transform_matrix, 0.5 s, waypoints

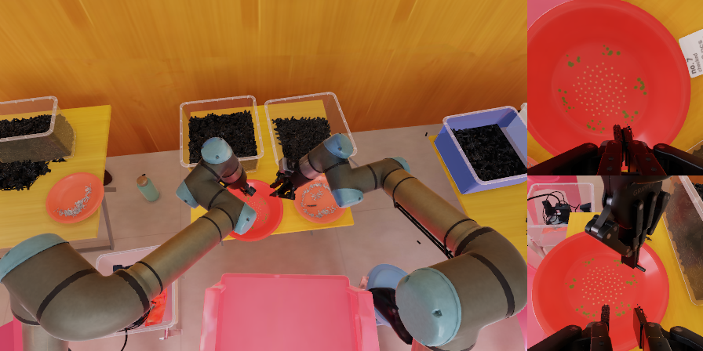R 601 -37 120, 0 57 -82, 100 0 0, 27. L 619 62 87, 6 -21 -98, 67 73 -12, 4. Camera 123 31 1129, 47 -3 -88, -7 -100 0
right matrix: -0.001 1.000 0.004 0.601 0.819 -0.001 0.574 -0.037 0.574 0.004 -0.819 0.120; gripper: 0.027
left matrix: -0.736 0.675 0.058 0.619 0.651 0.728 -0.214 0.062 -0.187 -0.120 -0.975 0.087; gripper: 0.004

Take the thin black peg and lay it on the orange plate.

right matrix: 0.001 1.000 0.000 0.600 0.819 -0.001 0.574 -0.037 0.574 0.000 -0.819 0.119
left matrix: -0.077 0.997 0.003 0.603 0.981 0.076 -0.178 0.017 -0.178 -0.010 -0.984 0.099; gripper: 0.000
